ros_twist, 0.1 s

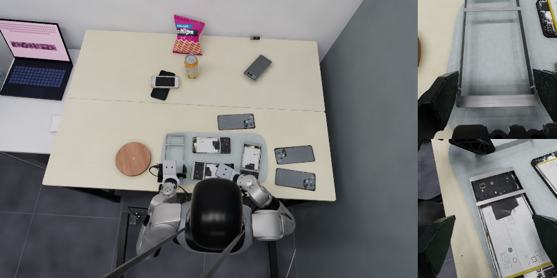R 173 7 49, 21 77 -60, 96 -29 -4, 82. L 207 174 29, 77 6 -63, 7 -100 0, 76. Camera -22 26 1009, 34 1 -94, 7 -100 1

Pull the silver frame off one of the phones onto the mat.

right_twist: {linear: {x: -0.014, y: -0.004, z: -0.004}, angular: {x: 0.02, y: 0.05, z: 0.00}}
right_gripper: {position: 0.082}
left_twist: {linear: {x: -0.002, y: -0.004, z: -0.015}, angular: {x: -0.03, y: 0.01, z: 0.00}}
left_gripper: {position: 0.061}
